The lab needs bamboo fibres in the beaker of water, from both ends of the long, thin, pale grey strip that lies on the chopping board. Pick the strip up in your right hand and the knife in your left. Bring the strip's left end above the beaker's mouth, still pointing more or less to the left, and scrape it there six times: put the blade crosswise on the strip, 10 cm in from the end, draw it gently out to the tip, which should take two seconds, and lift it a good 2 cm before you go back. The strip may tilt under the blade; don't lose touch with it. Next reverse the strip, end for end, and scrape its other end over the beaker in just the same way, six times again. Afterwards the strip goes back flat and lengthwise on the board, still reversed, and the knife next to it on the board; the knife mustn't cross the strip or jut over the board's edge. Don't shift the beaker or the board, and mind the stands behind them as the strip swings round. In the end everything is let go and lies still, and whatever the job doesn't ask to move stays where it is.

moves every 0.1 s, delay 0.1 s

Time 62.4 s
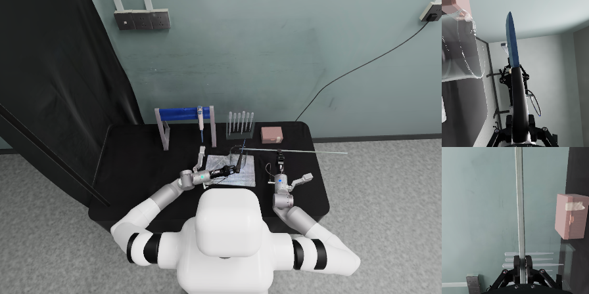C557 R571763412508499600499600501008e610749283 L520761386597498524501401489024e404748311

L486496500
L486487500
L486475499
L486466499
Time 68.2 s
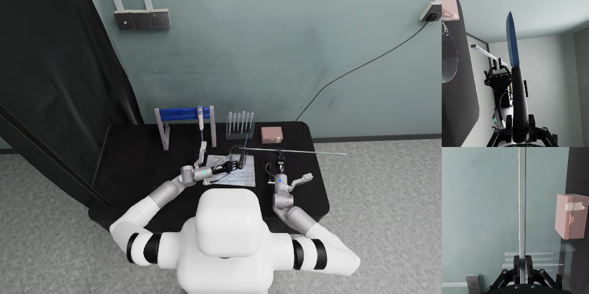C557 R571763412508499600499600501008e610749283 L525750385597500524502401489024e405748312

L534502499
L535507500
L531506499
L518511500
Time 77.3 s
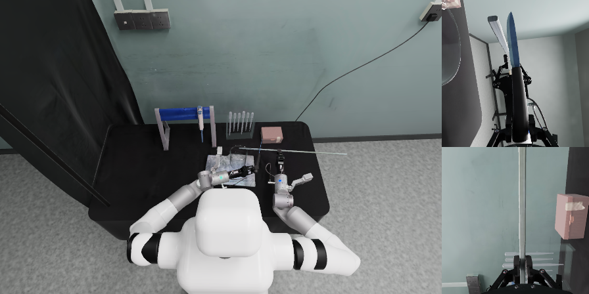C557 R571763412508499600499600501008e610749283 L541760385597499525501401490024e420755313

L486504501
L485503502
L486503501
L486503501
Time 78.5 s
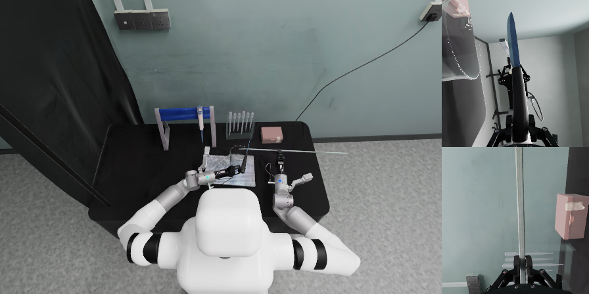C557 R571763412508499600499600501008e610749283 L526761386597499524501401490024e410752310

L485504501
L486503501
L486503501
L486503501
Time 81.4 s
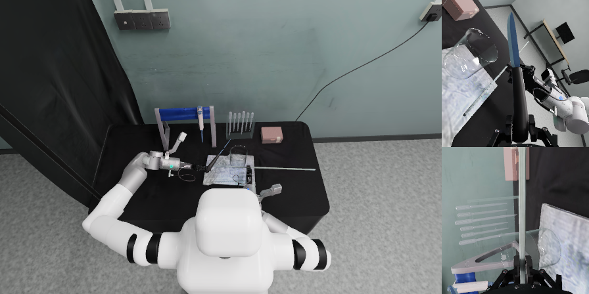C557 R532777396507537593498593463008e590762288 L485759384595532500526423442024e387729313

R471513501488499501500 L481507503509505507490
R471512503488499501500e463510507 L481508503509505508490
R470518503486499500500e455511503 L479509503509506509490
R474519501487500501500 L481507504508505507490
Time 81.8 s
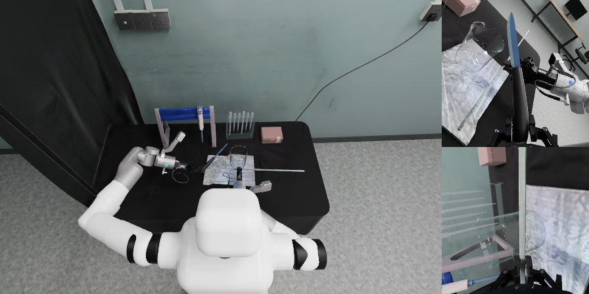C557 R520784396505554584497584446008e577766294 L477763385590543497528435430024e385724315

R476520503488500501500 L481507503509505507490
R477521504487500501500 L481508502509506508490
R478519504488499500500e472498513 L481507502508505508490
R488510504494500500500e482499507 L489503502505503504490
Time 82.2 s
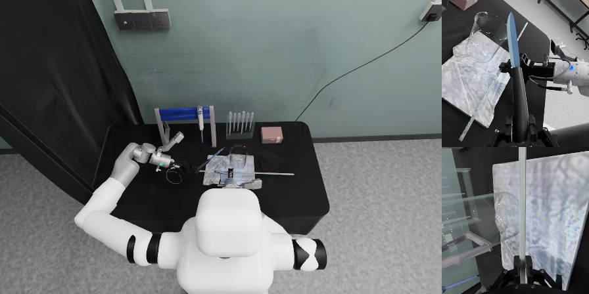C557 R510792397504568573496573432008e565767298 L470766385585552496528448420024e384721315

R492511502494500500500 L491503501504502503490
R493514501493500500500 L491504501504503504490
R493512502494500500500 L490504501504503504490
R494511502495500500500 L492502502504502503490
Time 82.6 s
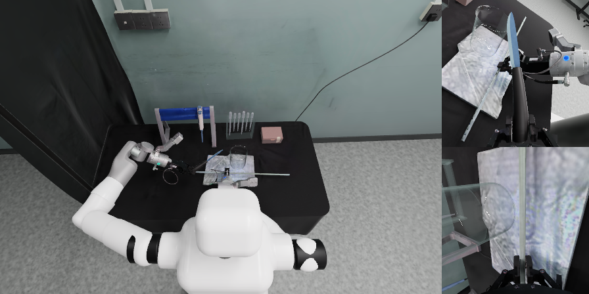C557 R506797398503575566496567425008e559766302 L466767386582557495527454415024e383719315

R495509502496500500500 L493503501503501503490e497491501
R496508501496500500500 L495502500502502502490e497491501
R496507500497499500500e503496511 L495502500502502502490
R496507500497499500500e504496512 L494502502502501502490
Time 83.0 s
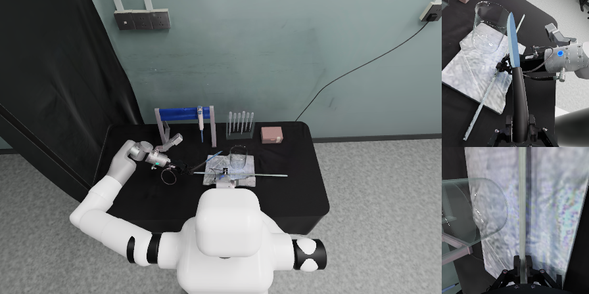C557 R504800399503578562495562422008e557766304 L464768386580560496526458413024e382716316

R498506502497500499500 L494502501502501502490
R498505501 L496501501
R498503500 L497501500
L498501500
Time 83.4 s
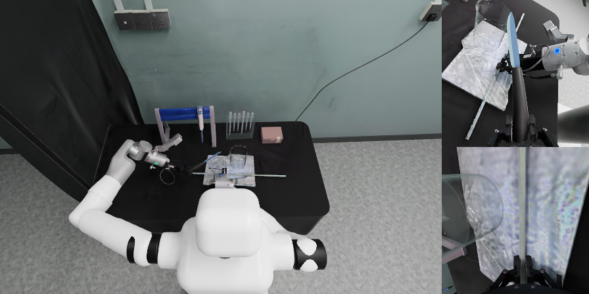C557 R503802399503580560496560420008e558764307 L462769386579561496526461412024e382716316

hold
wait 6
R501499499500500500514
R501498499500500500514
R500496497499499500511
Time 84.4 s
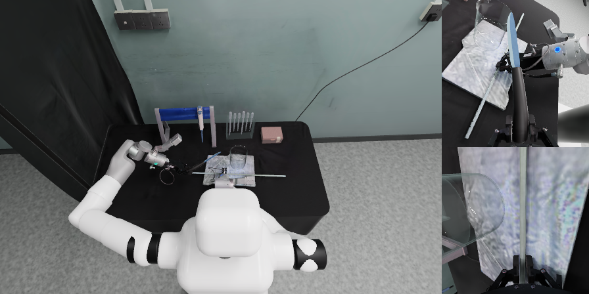C557 R503802400503580560496560420014e558764307 L462769386579561496526461412024e381716316

R500496494
R508487492504500499500 L505505501504503504490
R515479490510500499500e522505486 L510510503508505507490
R522479488512499500500 L517510502509507507490
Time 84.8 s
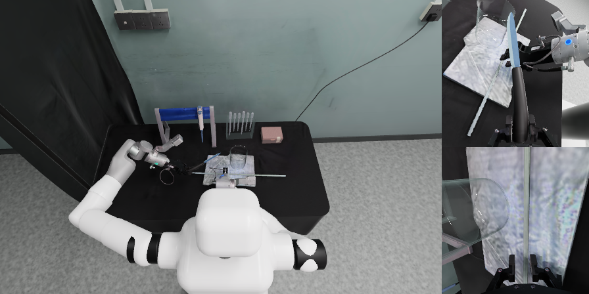C557 R506798398504578563496563422021e561765306 L462771387576565497526466410024e382716316

R527481489513499500500 L518511501509508507490
R526484491512500500500 L517509501509507506490e504497510
R527486492511500500500e519505463 L516509502509506507490e504496510
R531487493512500500500e520504458 L515511502509507508490
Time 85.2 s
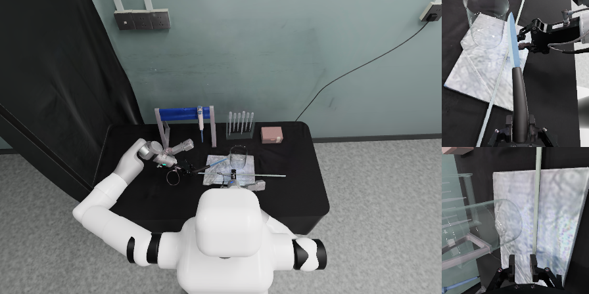C557 R516790394504565576497576435021e572766296 L468775388569573500520481404024e384716320

R531491493510500501500 L516509501508507507490
R532492494510500500500 L516510501508507507490
R535489496512500499500 L516511501509507508490
R532491495511500499500e521493467 L516511500508506507490
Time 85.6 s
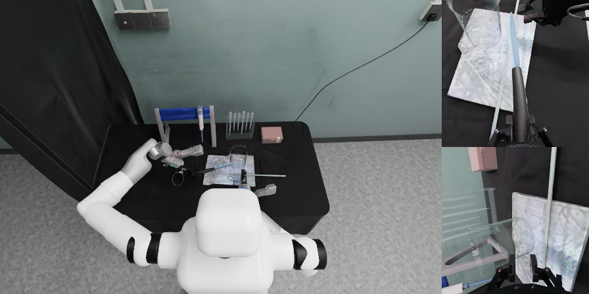C557 R528785393504551586497586449021e581766283 L472780389560580504513496401024e386716323

R532492496508500500500e519492470 L515511500508506506490
R535494496505500500500 L514512501509507507490
R536492498505501499500 L515512500508507507490
R534492498 L515512500508507507490
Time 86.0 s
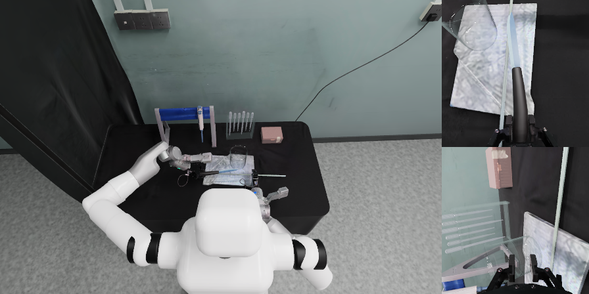C557 R542782391504541591497591459021e590762272 L477785390552585510504509401024e389717326

R534492498 L514513500508507507490
R533491499 L513511499507506506490
R521493499 L509507499505504504490
R516494499 L509508500502502502490
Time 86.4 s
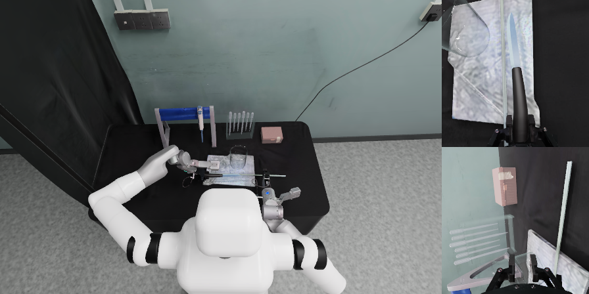C557 R554780391505540591497591460021e598757267 L481790391545588515494520402024e392719329

R515494499 L510511500
R516494499 L509512500501500501490
R512495499 L507510499
R509495499 L506508499
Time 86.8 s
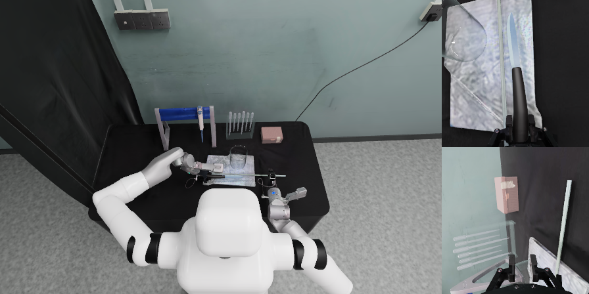C557 R561779390505540591497591460021e601754264 L484794391543589517492522403024e394720331

R508495499 L505507500
R507496499 L504507500500501500490
R506496500 L505506499
R506496500 L505506499
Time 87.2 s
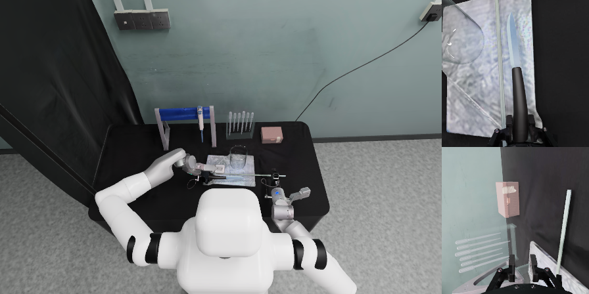C557 R564778390505540591497591460021e603752263 L486797391543589517492522403024e396721332

R505496500 L505505499501500500490
R503497499e498500495 L503503500
R500497499e497501496 L502501498
R499498499 L502500499
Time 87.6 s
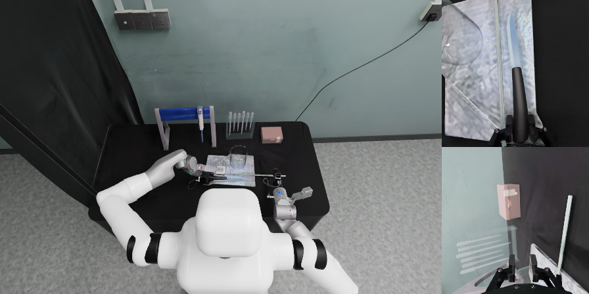C557 R566778390505540591498592460021e604752262 L486798391543589518492523403024e397722332

R498498500 L502500499
R499498500 L502501499
R499498500
R499498500
hold
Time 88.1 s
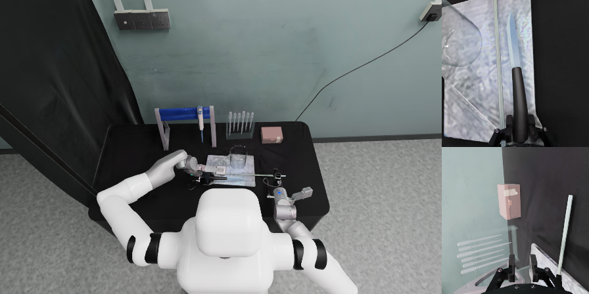C557 R566777390505540592498592460021e603752261 L487798391543588517492523403024e397722332

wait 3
L500502501
L500503501
L499505501
L499505501
L500505501
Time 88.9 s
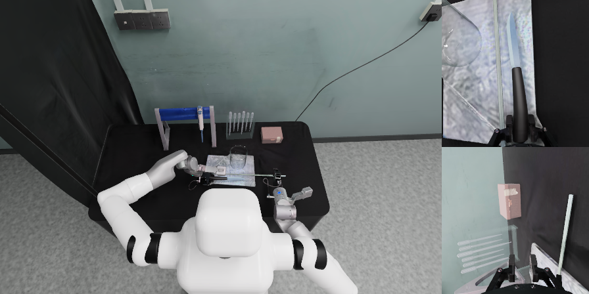C557 R566777390505540592498592460021e603752261 L487799391543588518492523403024e397723332

L500505500
L500506500
L499506500
L500500500
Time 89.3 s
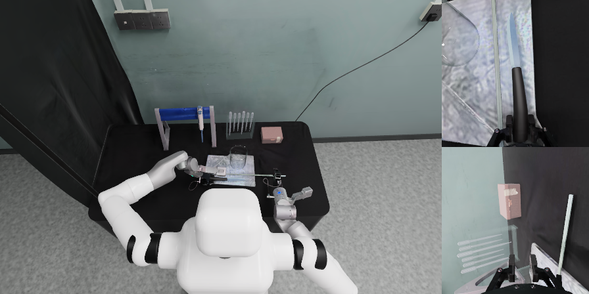C557 R566777390505540592498592460021e603752261 L487801391543588518492523403024e398724332

L500500500
hold
hold
hold
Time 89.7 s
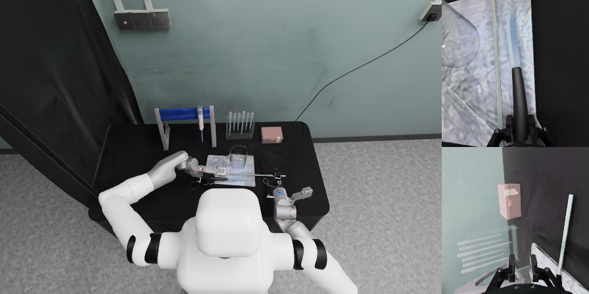C557 R566777390505540592498592460021e603752261 L488801391543588518492523403024e398724332

hold
L499500500500500500514
L499499500500500500514
L499499500500500500511
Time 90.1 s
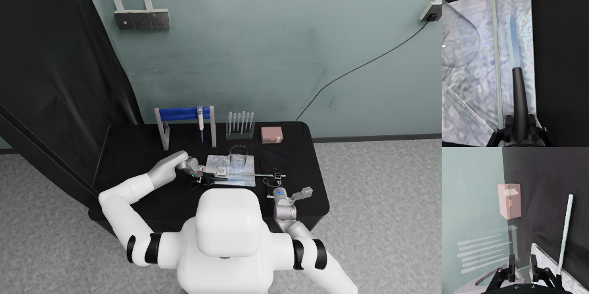C557 R566777390505540592498592460021e603752261 L488801392543588518492524403029e398724332

hold
L499495498
L499490499
L496480500
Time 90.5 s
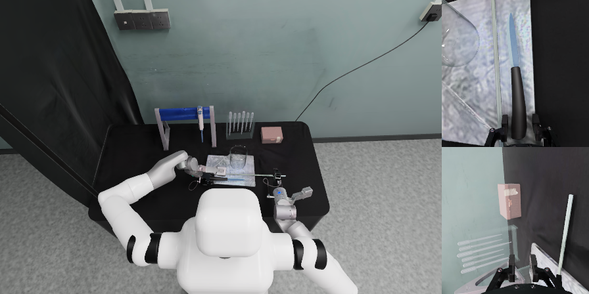C557 R566777390505540592498592460021e603752261 L487800391543589517492523403036e397723332

L492472501
L481466500
L472463498
L465466497
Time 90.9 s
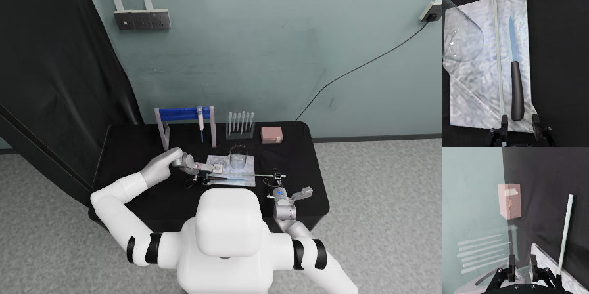C557 R566777390505540592498592460021e603752261 L481790389543589516491522403036e392718329

L463469496
L471477497
L482484500
L490489500
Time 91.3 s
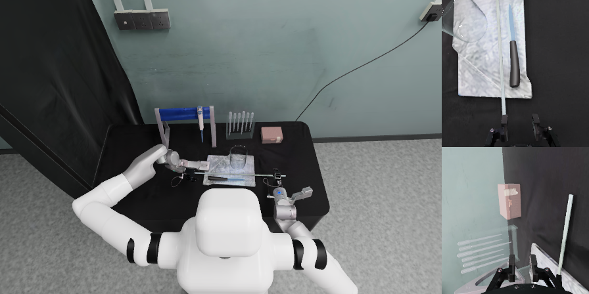C557 R566777390505540592498592460021e603752261 L468781387543589517492522403036e383711321

L491491500
L493492500
L494492501
L495492501
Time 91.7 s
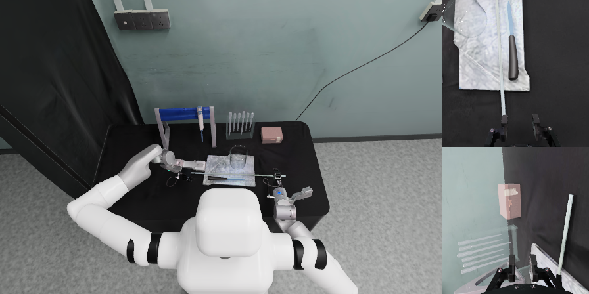C557 R566777390505540592498592460021e603752261 L464779386543589517492522403036e381710319

L495492501
L495493501
L497494502
L500495502
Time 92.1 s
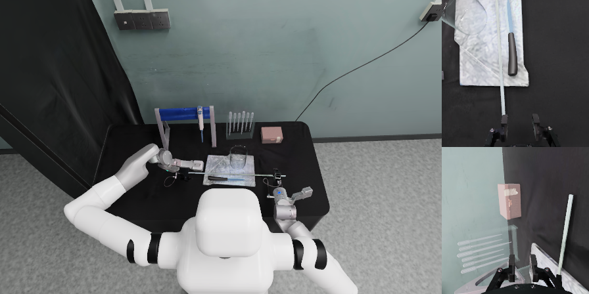C557 R566777390505540592498592460021e603752261 L462777386543589517492522403036e380709317

L502496502
L501496502
L501496502
L501496502
L501498501
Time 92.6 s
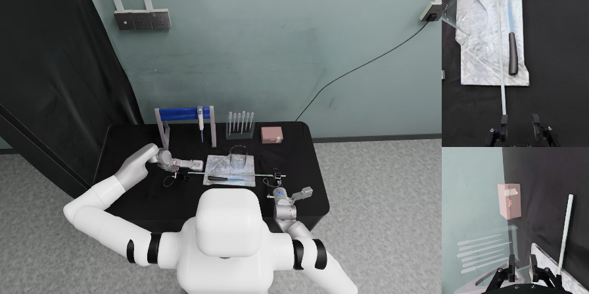C557 R566777390505540592498592460021e603752261 L462777386543589517492523403036e380708317

hold
hold
hold
hold
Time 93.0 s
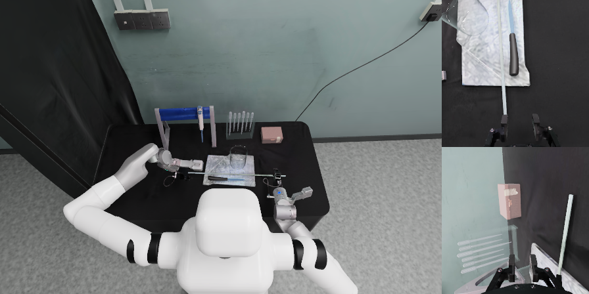C557 R566777390505540592498592460021e603752261 L462776386543588517492523403036e380708317

hold
hold
hold
hold
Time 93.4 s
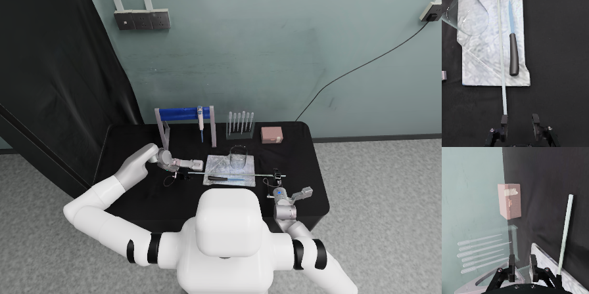C557 R566777390505540592498592460021e603752261 L462776386543588518492523403036e380708317

hold
hold
hold
hold
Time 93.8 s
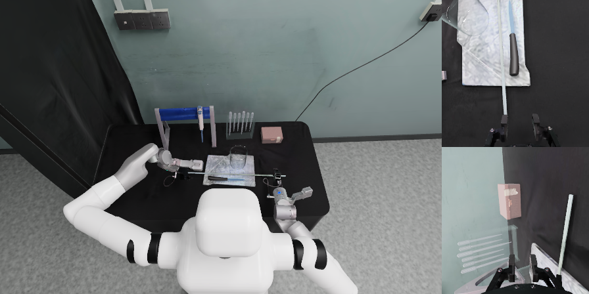C557 R566777390505540592498592460021e603752261 L462776386543588518492523403036e380708317

done
